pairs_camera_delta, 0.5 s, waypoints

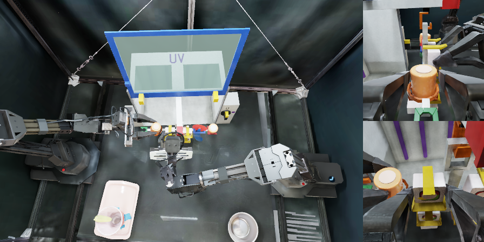R -44 47 851, -6 -75 66, 100 0 10, 37. L -107 24 857, 99 3 15, 3 94 -35, 37. Camera 1000, 1 -39 -92

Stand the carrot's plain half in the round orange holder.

R: position x=+0 y=-1 z=-1 rotation rx=+0.2 ry=-0.2 rz=+0.0 grip=-37 | L: position x=-1 y=+6 z=+16 rotation rx=-0.7 ry=-2.5 rz=+0.9 grip=-37
